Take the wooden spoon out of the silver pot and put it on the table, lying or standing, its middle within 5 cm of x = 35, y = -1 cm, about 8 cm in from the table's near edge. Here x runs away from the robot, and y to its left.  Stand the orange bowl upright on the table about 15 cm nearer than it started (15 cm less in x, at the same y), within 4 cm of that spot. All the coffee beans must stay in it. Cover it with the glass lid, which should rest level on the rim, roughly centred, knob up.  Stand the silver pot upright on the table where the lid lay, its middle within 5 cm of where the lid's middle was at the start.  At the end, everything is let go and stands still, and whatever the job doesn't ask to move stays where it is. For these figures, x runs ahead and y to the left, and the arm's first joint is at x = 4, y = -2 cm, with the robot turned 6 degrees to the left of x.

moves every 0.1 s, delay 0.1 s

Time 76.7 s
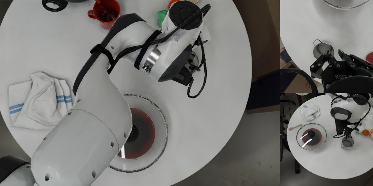C583 R527729304502600497409503541034e458621216

R506518508
R506518509
R506517509
R506514509
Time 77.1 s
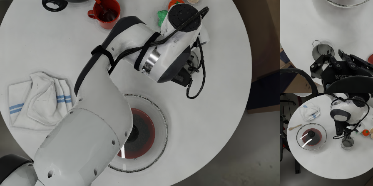C583 R527732304502600496409503541034e458622216

R507511509502500498500
R507509510502500498500
R507507510503500498500
R507507510503500498500
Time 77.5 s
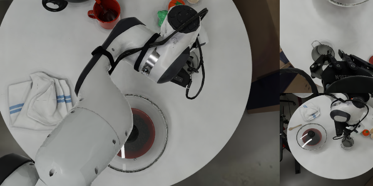C583 R527733304502600496409503541034e458623217

R507507510
R505507508
R504506506
R503503504
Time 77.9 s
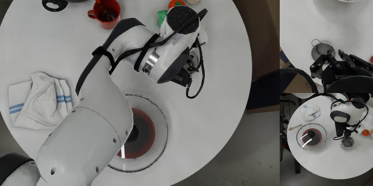C583 R528734305503600498409504540034e459624217

R502501503
R502499501
hold
hold
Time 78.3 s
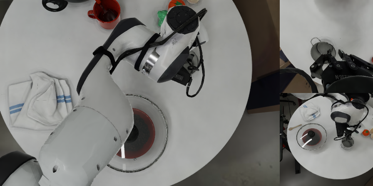C583 R528735307504600499409504541034e459626217

R500499498
R500500498
R499500498
R499500498
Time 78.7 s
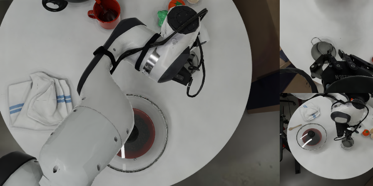C583 R529735306504600499409504541034e459626217

R498500499
R498500499
R498500499
R498500499
R498500499
R498500499
R498500499
R498500499
R498500499499500501466
R498499499499500501466
R498499499499500501469
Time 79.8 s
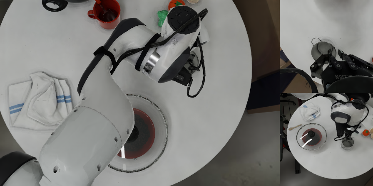C583 R529735306504600499409504541027e459626217

R499498500500500500478
R499498501500500500487
R499498501
R496485501
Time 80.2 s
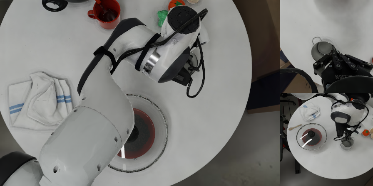C583 R528735306504600498409504541004e459625217

R493471502
R480468502
R467469501
R455479498
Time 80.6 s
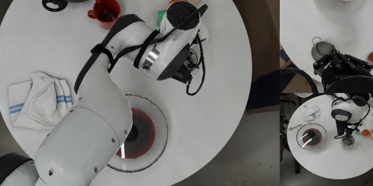C583 R526730308504600499409504540004e458623217

R448488495
R448494493
R451496494
R453496494
